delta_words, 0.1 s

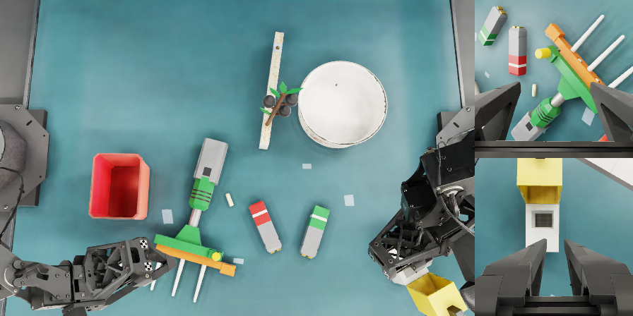R 267 625 -21, 23 86 -45, -88 -1 -48, 15. L -128 643 -40, 63 78 -1, -72 58 -37, 62. Camera 791, 0 98 20, 100 0 0

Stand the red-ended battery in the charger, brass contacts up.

R right 15 down 4 near 9 tipnear 6 cw 1 tipright 4 close 1 L left 21 down 12 near 22 tipaway 6 cw 1 tipleft 6 open 1
